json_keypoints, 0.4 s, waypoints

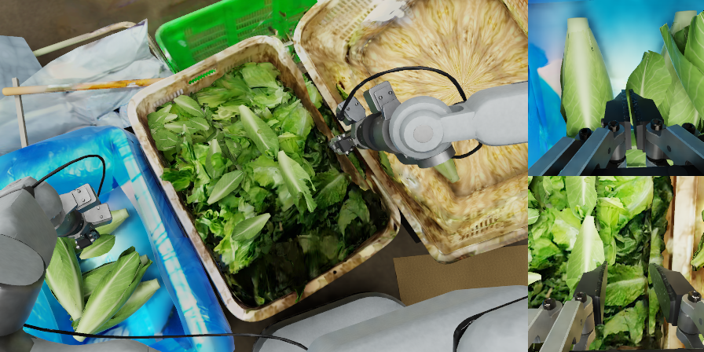R 441 -87 536, 35 12 -93, 25 -97 -3, 39. L 428 511 401, 0 4 -100, -98 -19 0, 3. Camera 155 176 1378, 29 -9 -95, -30 -95 0
{"right": {"points": [398.5, -101.7, 646.8, 433.3, -58.4, 536.5, 448.3, -115.3, 534.6]}, "left": {"points": [428.7, 506.4, 521.4, 417.1, 508.9, 401.4, 439.7, 513.3, 401.6]}}

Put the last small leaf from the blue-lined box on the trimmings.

{"right": {"points": [398.5, -101.7, 646.8, 433.2, -57.8, 536.5, 448.4, -115.5, 534.4]}, "left": {"points": [422.5, 436.6, 632.8, 411.3, 441.5, 513.1, 430.9, 445.7, 513.1]}}
